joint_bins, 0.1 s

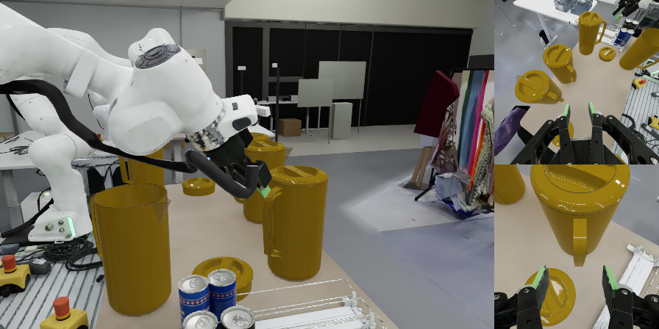R joints 35 -27 -27 -145 14 159 -35, 539 -306 265, 54 36 -76, 55 -84 -1, 58. L joints -26 -33 18 -130 -21 123 58, 478 278 377, 34 -51 -79, -84 -55 0, 43. Camera 352 -964 503, 24 93 -26, 97 -25 0

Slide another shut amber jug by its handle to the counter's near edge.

133 133 124 128 132 133 124 168 128 128 128 128 128 128 128 127
